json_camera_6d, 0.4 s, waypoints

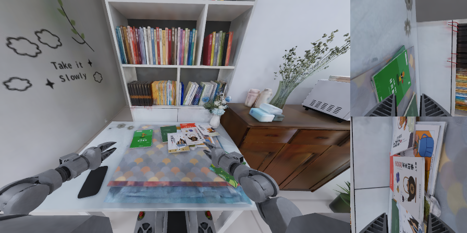R 200 201 649, -24 -9 97, 8 99 11, 50. L -375 180 598, 15 -12 98, 9 -99 -14, 30. Base. Camera 609, 2 -87 -49
{"right": {"position": [0.200, 0.201, 0.649], "rotation": [0.967, -0.105, 0.231, 0.081, 0.991, 0.111], "gripper": 0.050}, "left": {"position": [-0.375, 0.180, 0.598], "rotation": [-0.984, -0.107, 0.141, 0.087, -0.987, -0.136], "gripper": 0.030}, "base": [0.000, 0.000, 0.000]}

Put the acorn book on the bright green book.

{"right": {"position": [0.259, 0.206, 0.663], "rotation": [0.992, -0.041, 0.118, 0.031, 0.996, 0.087], "gripper": 0.055}, "left": {"position": [-0.376, 0.180, 0.597], "rotation": [-0.983, -0.111, 0.143, 0.092, -0.987, -0.131], "gripper": 0.030}, "base": [0.000, 0.000, 0.000]}
